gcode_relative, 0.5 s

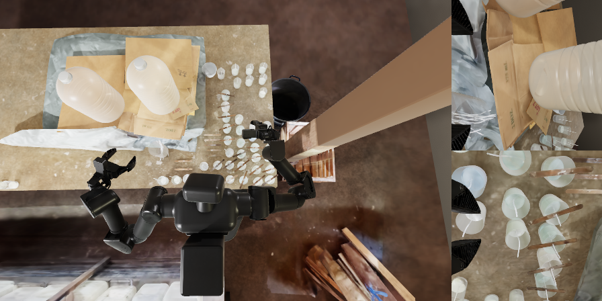R 437 -255 175, 44 24 -86, 89 -1 46, 32. L 268 442 318, 76 -30 -58, -37 -93 -2, 105. Camera 75 -84 1465, 17 0 -99, -2 -100 0

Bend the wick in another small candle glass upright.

T1 G91 G1 X-59.7 Y-1.1 Z-12.3 A-16.2 B4.9 C17.2 S31.6
